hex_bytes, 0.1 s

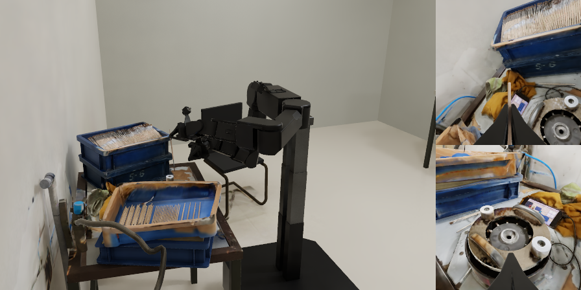R -134 769 1915, -53 26 -81, -84 -1 55, 0. L -195 593 1738, -81 37 46, 58 39 72, 3. Base. Camera 942, 0 34 94, 100 0 0

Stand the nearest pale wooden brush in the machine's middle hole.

800800800800800800FFF80483A85185287774FFFF800800800
